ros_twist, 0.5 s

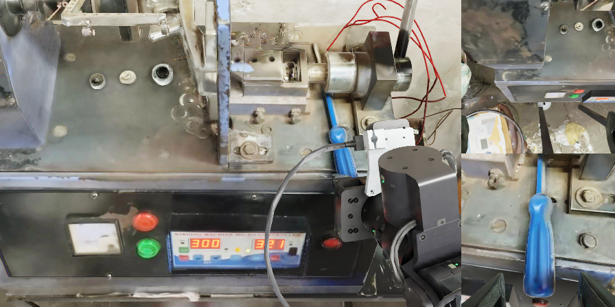R 276 -155 379, 72 13 -68, 15 -99 -2, 51. L 276 277 629, 46 1 -89, 2 -100 0, 98. Camera 3 17 1019, 43 -2 -90, 0 -100 2

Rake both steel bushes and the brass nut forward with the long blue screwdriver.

right_twist: {linear: {x: 0.001, y: 0.000, z: 0.000}, angular: {x: 0.00, y: -0.01, z: 0.01}}
right_gripper: {position: 0.050}
left_twist: {linear: {x: 0.000, y: 0.000, z: 0.000}, angular: {x: 0.00, y: 0.00, z: 0.00}}
left_gripper: {position: 0.098}
